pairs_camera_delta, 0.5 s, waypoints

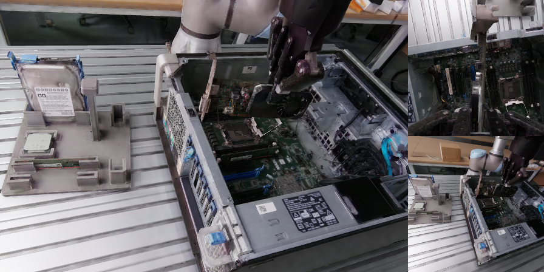R 103 -64 427, -17 66 73, -13 -75 65, 16. Camera 502, 18 -66 -73

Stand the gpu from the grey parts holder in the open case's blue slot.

position x=+26 y=+1 z=+6 rotation rx=+1.9 ry=-7.2 rz=-7.9 grip=-15
